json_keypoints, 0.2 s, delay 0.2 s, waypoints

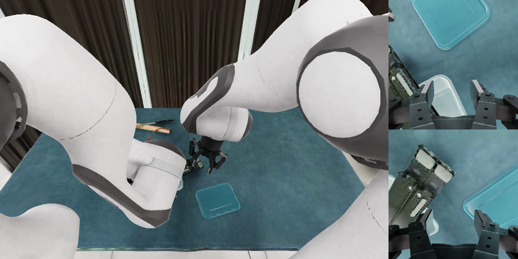R 397 -40 111, -14 26 -95, -46 -87 -17, 49. L 323 55 93, 25 -33 -91, -90 25 -34, 44. Camera -81 -11 752, 72 0 -69, -1 -100 -1
{"right": {"points": [414.2, -71.6, 226.0, 412.9, -9.8, 117.4, 381.0, -70.4, 105.5]}, "left": {"points": [292.4, 94.1, 202.2, 294.0, 62.8, 82.0, 351.8, 46.5, 104.0]}}

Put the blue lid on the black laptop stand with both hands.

{"right": {"points": [380.1, -122.7, 209.2, 373.1, -60.2, 101.2, 361.4, -127.0, 85.7]}, "left": {"points": [297.6, 66.4, 194.3, 285.0, 39.3, 72.9, 339.3, 1.6, 95.9]}}
